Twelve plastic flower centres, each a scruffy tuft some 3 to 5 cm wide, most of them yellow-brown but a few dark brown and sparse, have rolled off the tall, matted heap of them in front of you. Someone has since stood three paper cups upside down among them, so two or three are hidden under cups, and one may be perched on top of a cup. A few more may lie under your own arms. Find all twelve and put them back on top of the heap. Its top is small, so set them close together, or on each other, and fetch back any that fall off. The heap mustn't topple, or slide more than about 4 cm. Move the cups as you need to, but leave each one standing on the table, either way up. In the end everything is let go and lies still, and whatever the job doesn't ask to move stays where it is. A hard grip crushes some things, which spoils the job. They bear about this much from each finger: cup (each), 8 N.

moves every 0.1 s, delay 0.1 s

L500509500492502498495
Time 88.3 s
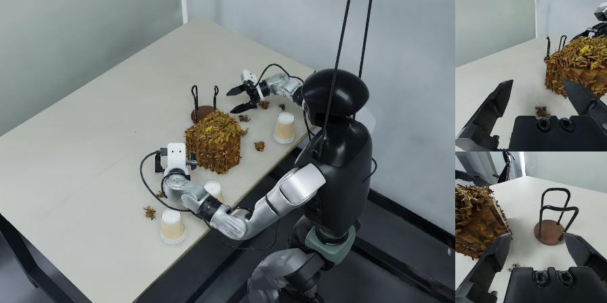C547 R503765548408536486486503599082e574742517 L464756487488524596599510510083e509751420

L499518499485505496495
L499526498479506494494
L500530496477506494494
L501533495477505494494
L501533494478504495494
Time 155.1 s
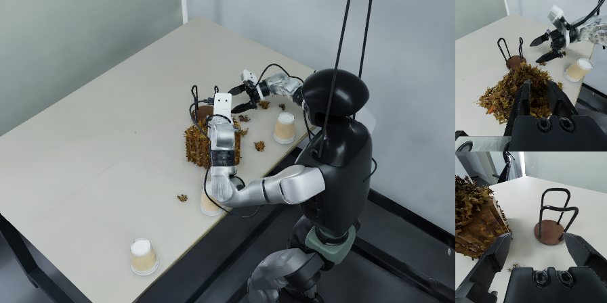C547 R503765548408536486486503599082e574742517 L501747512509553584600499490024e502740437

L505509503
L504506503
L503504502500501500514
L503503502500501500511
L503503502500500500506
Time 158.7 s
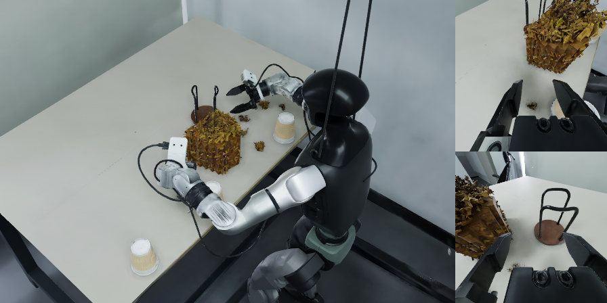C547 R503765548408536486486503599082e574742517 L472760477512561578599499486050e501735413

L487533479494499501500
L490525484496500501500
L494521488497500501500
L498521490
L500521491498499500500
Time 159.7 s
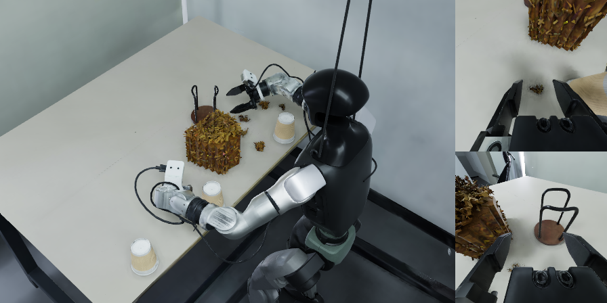C547 R503765548408536486486503599082e574742517 L469777470511567574599499486050e503739413

L499510494498500500500
L499509495
L499507495
L499503497
L499502497
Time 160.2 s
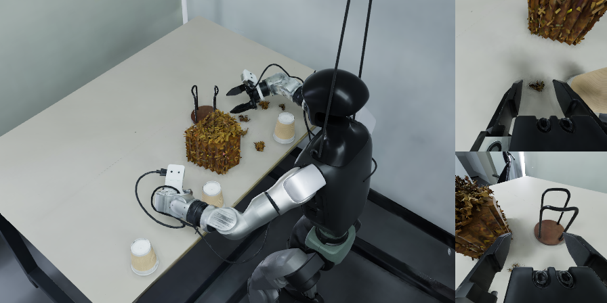C547 R503765548408536486486503599082e574742517 L469780469511568573599500485050e503741413

L500501497
L500501497
L499501497
L499500498
hold
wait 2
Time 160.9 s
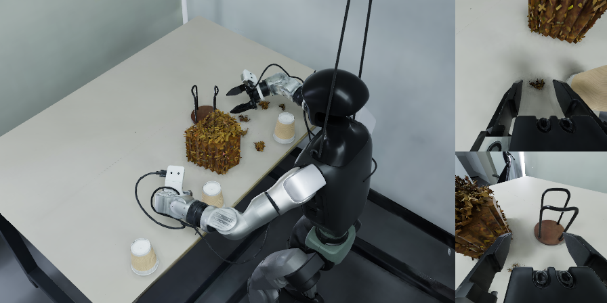C547 R503765548408536486486503599082e574742517 L469781468511568572599499486050e503741413

L501511501500499499495
L502522501500499500495
L502525501500500500494
L501522499
L500513499499500500494
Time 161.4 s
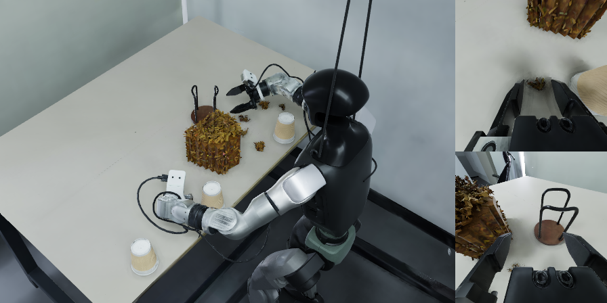C547 R503765548408536486486503599082e574742517 L469786468511568573599498486044e504743415

L500506500499501501494
L501503500499501500494
L502503501499501500494
L502503501499501500494
L502503501499501500494
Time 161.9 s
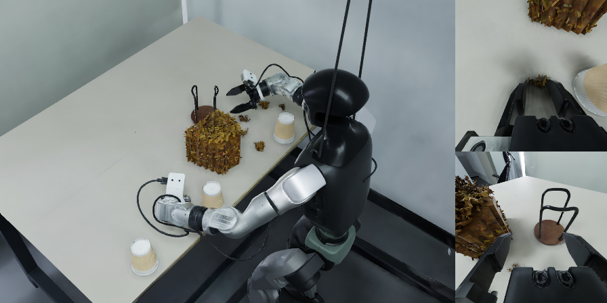C547 R503765548408536486486503599082e574742517 L469788468510567573599499487034e504744416

L502503500499500500494
L502502500499500499494
L502502500499500499494
L502502499499500499494
L501502499500500499494
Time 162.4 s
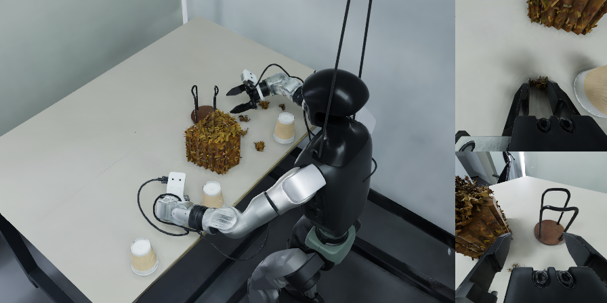C547 R503765548408536486486503599082e574742517 L469788469510568573599500486025e504744416

L501502499500500499494
L501502499500500500494
L501502499499500500495
L501501499499500500507
L501498499
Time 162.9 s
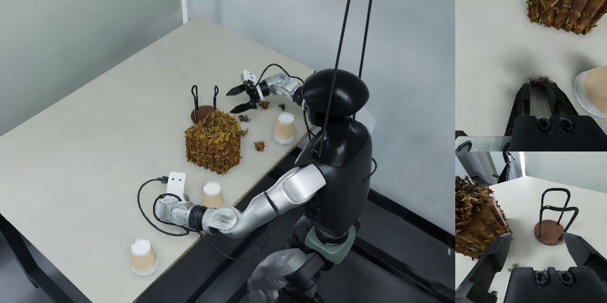C547 R503765548408536486486503599082e574742517 L469788469510568573599500486023e504744416

L501495499
L500487499
L499479500
L497469502
L496460505504500502500
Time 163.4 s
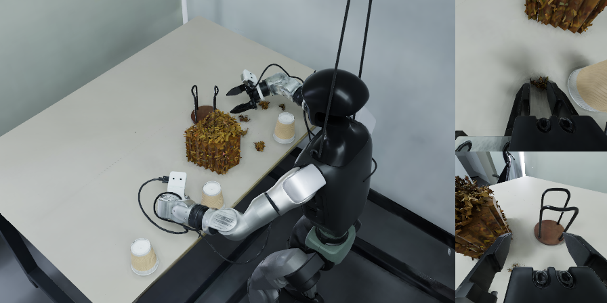C547 R503765548408536486486503599082e574742517 L470786467512571570599497486023e504742414

L495468505504499502500
L496478506505500502500
L496486506505500502500
L494487505504500503500
L494487505504499503500
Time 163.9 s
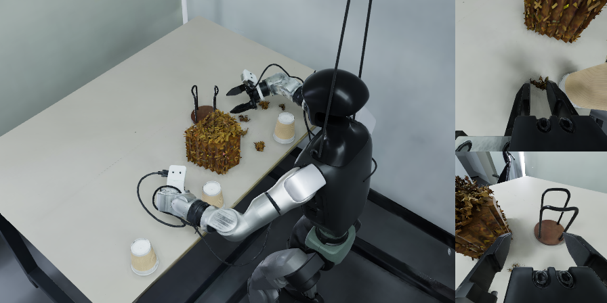C547 R503765548408536486486503599082e574742517 L471780467513570570599496486023e504740412

L493488504504499503500
L495490504503499503500
L497494502
L498496501
hold
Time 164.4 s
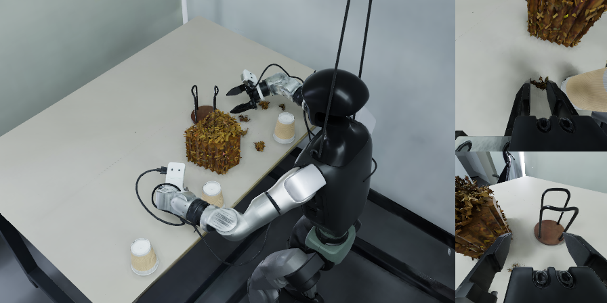C547 R503765548408536486486503599082e574742517 L469777468511568572599499486023e503739411

hold
hold
L505488507502500499500
L511476515504500499500
L520462523508500499500
L526455528510500498500
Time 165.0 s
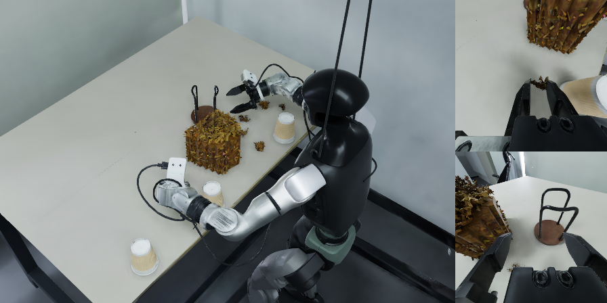C547 R503765548408536486486503599082e574742517 L471772471510566574599499487023e503738411

L531453531511500498500
L533454531510500498500
L533454532508500499500
L533455531505499499500
L534460533
